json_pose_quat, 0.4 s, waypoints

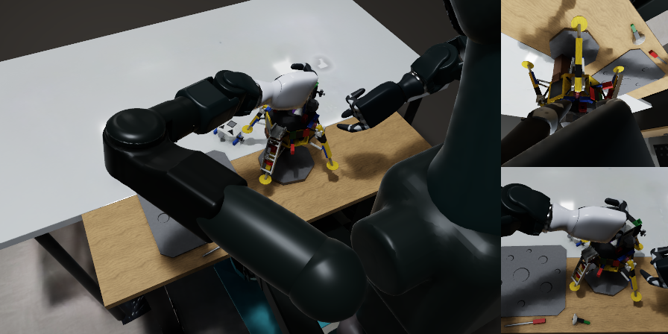R 366 -105 237, 48 45 -75, -64 77 4, 30, tips -30 56 214, -22 102 208, -28 67 143, -46 80 131, -69 89 130. L 474 -47 279, 59 -61 -53, -71 -71 3, 28, tips 7 69 218, 1 117 214, 16 73 153, 34 84 140, 58 94 142. Camera -140 383 901, 56 -28 -78, -45 -89 0
{"right": {"position": [0.366, -0.105, 0.237], "rotation": [0.322, -0.313, 0.883, 0.138], "gripper": 0.030, "thumb": [-0.030, 0.056, 0.214], "index": [-0.022, 0.102, 0.208], "middle": [-0.028, 0.067, 0.143], "ring": [-0.046, 0.080, 0.131], "little": [-0.069, 0.089, 0.130]}, "left": {"position": [0.474, -0.047, 0.279], "rotation": [0.198, 0.811, -0.326, 0.444], "gripper": 0.028, "thumb": [0.007, 0.069, 0.218], "index": [0.001, 0.117, 0.214], "middle": [0.016, 0.073, 0.153], "ring": [0.034, 0.084, 0.140], "little": [0.058, 0.094, 0.142]}}

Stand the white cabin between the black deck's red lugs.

{"right": {"position": [0.366, -0.104, 0.237], "rotation": [0.322, -0.309, 0.884, 0.137], "gripper": 0.036, "thumb": [-0.030, 0.057, 0.214], "index": [-0.022, 0.100, 0.207]}, "left": {"position": [0.475, -0.046, 0.282], "rotation": [0.199, 0.807, -0.327, 0.450], "gripper": 0.048, "thumb": [0.006, 0.062, 0.219], "index": [0.000, 0.121, 0.214]}}
